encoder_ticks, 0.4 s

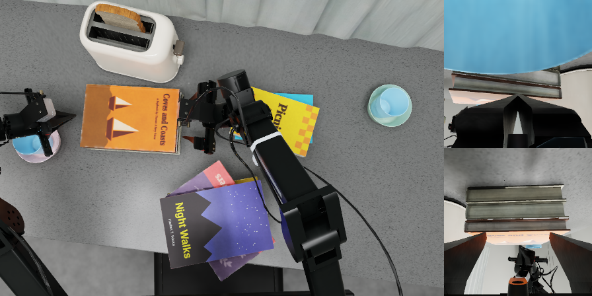R joints 22 144 108 -27 -42 -54, 467 57 94, 3 74 -67, -100 7 3, 83. L joints 28 156 125 -69 55 102, 478 350 87, 28 -77 -57, 93 36 -4, 0. Camera 310 -9 961, 10 -2 -99, -1 -100 2
2294,3689,3272,1743,1572,1429,83,2365,3820,3470,1259,2679,3211,0

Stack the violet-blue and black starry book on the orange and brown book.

2273,3531,3193,1633,1549,1383,84,2356,3596,3268,1257,2677,3203,0
